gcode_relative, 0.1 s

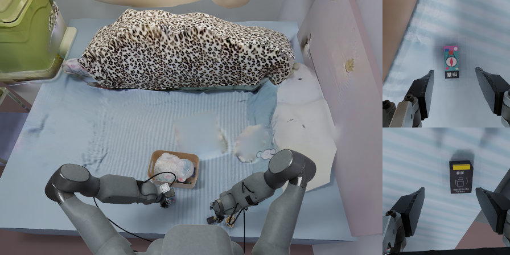R 243 -95 80, -6 19 -98, -94 -35 0, 60. L 313 157 73, 8 -19 -98, -92 -39 0, 47. Camera 49 10 1413, 48 2 -88, 4 -100 0

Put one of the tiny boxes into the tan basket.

T1 G91 G1 X-5.6 Y-2.4 Z-2.3 A0.0 B0.3 C0.7 S55.7
T2 G91 G1 X-0.2 Y0.1 Z0.4 A0.0 B0.0 C0.0 S45.6
